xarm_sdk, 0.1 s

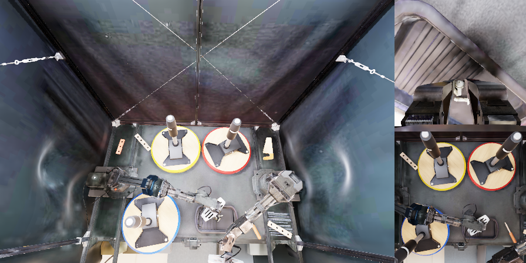R -457 -121 246, -90 16 -41, -17 -99 -1, 19. L -178 -118 20, -17 -10 -98, 65 -76 -3, 11. Camera -217 9 1240, 43 -1 -90, 2 -100 2
right.set_servo_cartesian([-457.0, -121.1, 245.9, -178.9, 65.7, -8.9])
right.set_gripper_position(264)
left.set_servo_cartesian([-177.5, -117.9, 19.8, -178.0, 11.0, 41.1])
left.set_gripper_position(144)

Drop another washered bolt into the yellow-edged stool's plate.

right.set_servo_cartesian([-457.2, -121.0, 246.0, -179.0, 65.7, -9.0])
right.set_gripper_position(259)
left.set_servo_cartesian([-166.6, -105.5, 82.7, -182.4, 13.8, 37.2])
left.set_gripper_position(0)
